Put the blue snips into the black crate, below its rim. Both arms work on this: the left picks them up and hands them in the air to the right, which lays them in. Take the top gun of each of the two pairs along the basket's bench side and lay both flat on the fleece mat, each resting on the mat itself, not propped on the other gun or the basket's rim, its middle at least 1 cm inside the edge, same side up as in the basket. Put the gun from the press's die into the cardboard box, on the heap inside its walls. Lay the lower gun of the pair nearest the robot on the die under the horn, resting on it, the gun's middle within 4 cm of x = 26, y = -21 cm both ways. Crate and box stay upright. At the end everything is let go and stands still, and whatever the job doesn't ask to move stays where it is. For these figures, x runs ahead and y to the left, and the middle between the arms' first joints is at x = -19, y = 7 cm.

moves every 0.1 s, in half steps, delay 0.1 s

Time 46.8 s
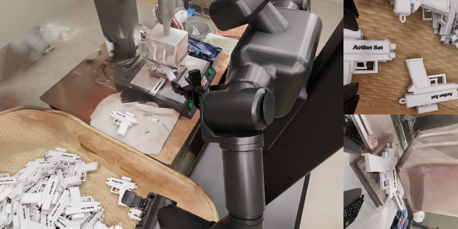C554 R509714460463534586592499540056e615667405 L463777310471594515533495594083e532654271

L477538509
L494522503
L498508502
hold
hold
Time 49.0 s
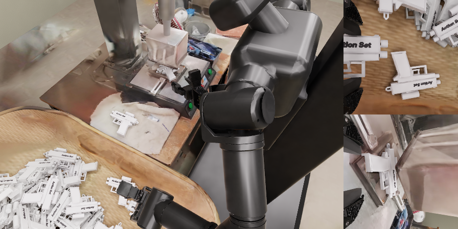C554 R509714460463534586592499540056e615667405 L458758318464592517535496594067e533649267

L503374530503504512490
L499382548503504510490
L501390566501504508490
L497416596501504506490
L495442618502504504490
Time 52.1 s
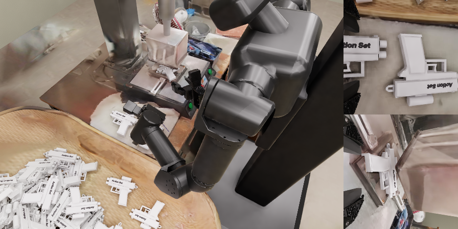C554 R509714460463534586592499540056e615668405 L458746394467593516543500590082e511670311

hold
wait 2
R484504516492500497500 L501480494
R466506532485500494500 L501460488
R452498551483502494500e458520548 L500446486
R449500557484502496500e453522561 L500442484
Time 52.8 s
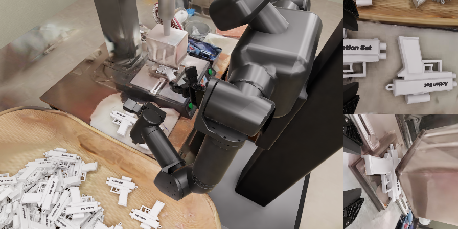C554 R504717464465545582592499540056e612669408 L458739393467593516544500590083e511669310

R460498552494500499500 L499454488
R477504540 L497466492
R494510519e491504531 L499484494
R499504508e497502526 L498494498
hold
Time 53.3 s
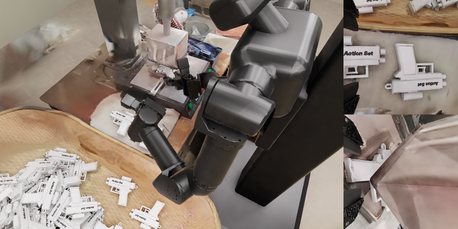C554 R499718473465547581592500539056e606672417 L458732391467593516544500590083e511669308

R498500496
hold
hold
R500508502
R497516506
R497514506500500498490e494502536
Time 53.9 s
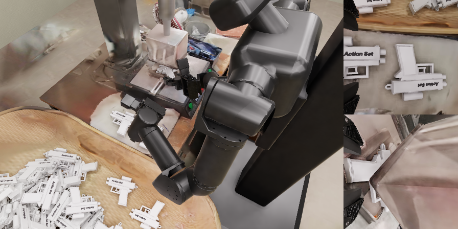C554 R499719473465547581592500540056e606672419 L458732391467593516543500590083e511669308

R498508504500500500490e495500546
R496498502502498500460
R496500498500500500460
R498500500500500500460
R498500500500500500461e497498530
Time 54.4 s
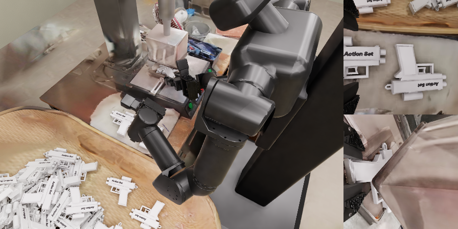C554 R498720474466547581592500539040e605672425 L458732391467593516543500590082e512669308

R502480498500500500461e502496534
R502458496500498500461
R524456485 L505498472500500498500
R543468475 L510494447498498496500
R578480464498502498490 L512490407497498494493
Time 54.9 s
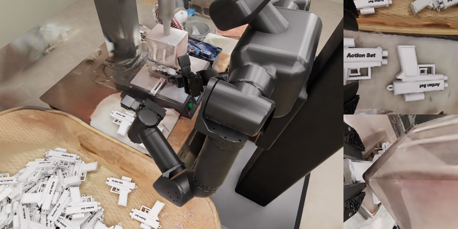C554 R502714472466547581592500539040e609670428 L459731388468593516543499590082e512668304

R601480463496504500490 L519486385499498494493e512466395
R619486475492506499490e609454464 L517488363497498494490e514450377
R626492488490508497490e610444456 L521488362497498492492
R633494501488510497490 L521486364497498492491
R630494506488510497490 L521486362497498494493
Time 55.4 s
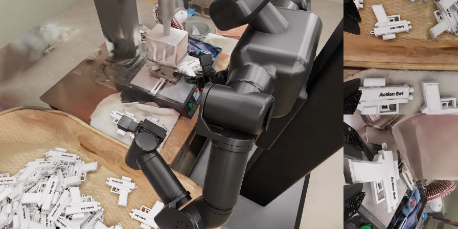C554 R528711466470553580594500535040e631660423 L464728359474595515542497591072e516658280

R630498508488510497490e594414472 L521494362495498493492
R628500508488510497490e587408463 L522504360495498491494
R636506509489512495490 L523532366495498489493e536422434
R631508513491512495490 L521556369495496491495e534438451
R629512514489510495490 L518588391495496491500
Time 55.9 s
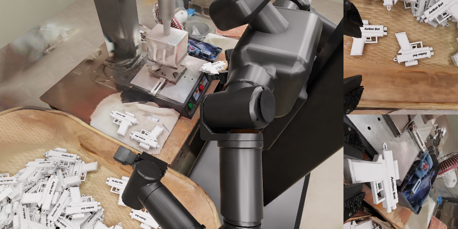C554 R563712468480563575597501525040e654636419 L469732324482597513541495591062e524641260

R629514514489510495490 L516606409495496489500
R625514516491510495490e538406486 L516616431495498489500
R621516515491508495490e528414481 L512616443495498491500
R605512514492508495490 L509600457497500494500
R589508514494506495490 L508584465498500496500
